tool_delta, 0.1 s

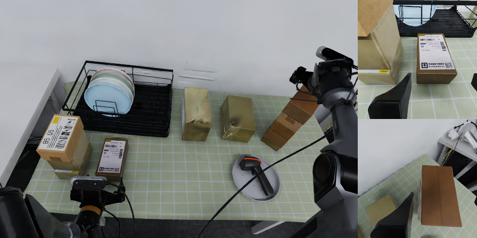R 487 437 502, 46 69 56, 77 1 -64, 99. L -167 681 259, 1 51 86, 100 2 -2, 99. Camera 765, 8 79 61, 99 -11 0

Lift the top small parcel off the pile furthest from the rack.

R500503510497498499501 L500500500500500500501
